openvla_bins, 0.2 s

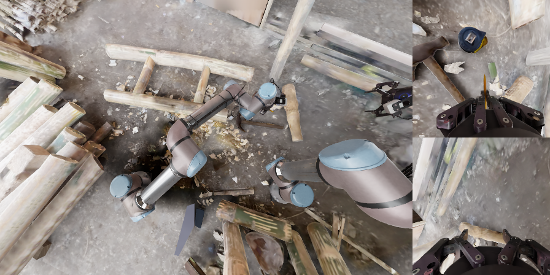R 798 -176 696, -14 -7 99, 8 99 8, 88. L 409 -193 927, 40 8 91, 54 -82 -17, 7. Camera 969, -2 -25 -97

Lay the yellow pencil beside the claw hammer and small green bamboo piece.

128 128 128 128 128 128 255 128 129 132 128 128 128 1
